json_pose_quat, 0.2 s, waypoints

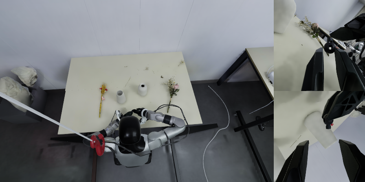R 262 -37 136, 50 65 -58, -32 76 57, 39. L 251 -2 105, 51 -85 15, -73 -33 59, 14. Camera -106 -25 1160, 46 -3 -89, -7 -100 0
{"right": {"position": [0.262, -0.037, 0.136], "rotation": [0.303, -0.061, 0.887, 0.344], "gripper": 0.039}, "left": {"position": [0.251, -0.002, 0.105], "rotation": [0.564, 0.638, -0.124, 0.509], "gripper": 0.014}}

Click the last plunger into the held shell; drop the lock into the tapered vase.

{"right": {"position": [0.259, -0.058, 0.140], "rotation": [0.147, 0.207, 0.912, 0.322], "gripper": 0.040}, "left": {"position": [0.310, 0.032, 0.149], "rotation": [0.543, 0.659, -0.153, 0.497], "gripper": 0.000}}
